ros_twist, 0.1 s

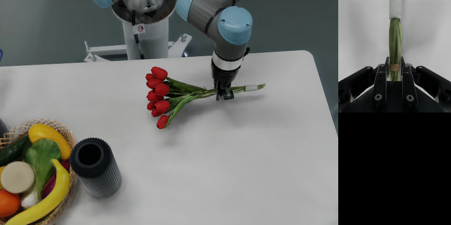R 394 -292 54, 0 0 -100, 60 -80 0, 24. Camera 486 -846 971, -19 42 -89, 91 42 0

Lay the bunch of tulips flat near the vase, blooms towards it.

twist: {linear: {x: -0.047, y: -0.047, z: -0.009}, angular: {x: -0.01, y: -0.01, z: 0.81}}
gripper: {position: 0.000}
